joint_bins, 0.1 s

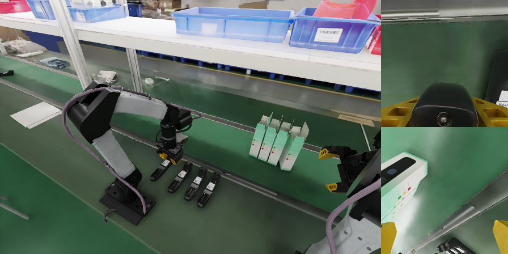R joints -20 97 78 -63 -31 43, 342 -310 144, 28 45 -85, -80 -38 -46, 87. L joints -16 78 45 -58 0 -15, 194 226 55, -1 1 -100, -2 -100 -1, 35. Camera -233 -110 636, 69 39 -61, 49 -87 0

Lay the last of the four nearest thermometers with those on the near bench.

128 139 137 123 122 136 234 129 129 126 131 128 129 67
